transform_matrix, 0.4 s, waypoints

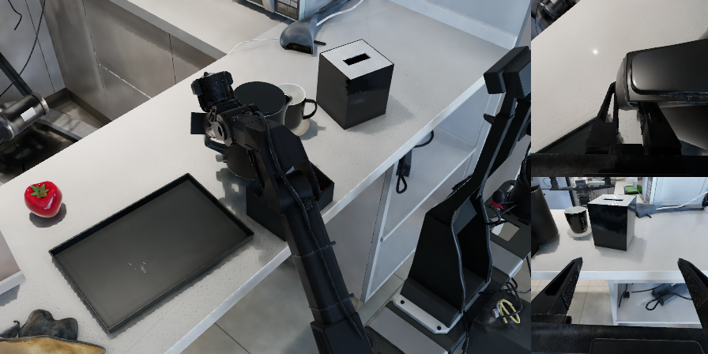R 127 -327 176, 100 2 -5, 1 -100 -5, 101. L 568 119 143, 71 -36 -60, -57 -80 -20, 20. Camera -207 745 972, 49 -51 -71, -72 -70 0
right matrix: 0.047 0.015 0.999 0.127 -0.047 -0.999 0.017 -0.327 0.998 -0.048 -0.046 0.176; gripper: 0.101
left matrix: 0.408 -0.571 0.712 0.568 -0.487 -0.796 -0.359 0.119 0.772 -0.201 -0.603 0.143; gripper: 0.020

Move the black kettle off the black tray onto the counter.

right matrix: 0.047 0.013 0.999 0.127 -0.048 -0.999 0.016 -0.327 0.998 -0.049 -0.046 0.176
left matrix: 0.326 -0.572 0.753 0.575 -0.452 -0.794 -0.407 0.109 0.830 -0.207 -0.517 0.147; gripper: 0.000
